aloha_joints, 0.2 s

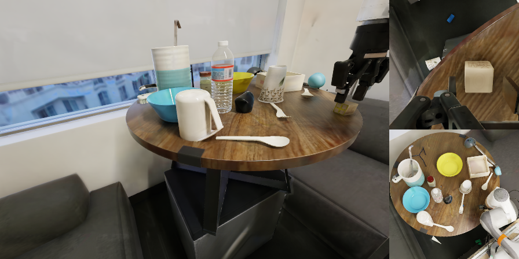R joints -12 -45 1 -162 -1 119 14, 300 -65 42, 0 0 -100, 42 91 0, 54. Camera 205 489 191, 74 -48 -48, -57 -82 -7
[-0.216, -0.780, 0.009, -2.833, -0.009, 2.074, 0.236, 0.61]

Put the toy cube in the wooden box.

[-0.214, -0.771, 0.010, -2.851, -0.006, 2.101, 0.237, 0.60]
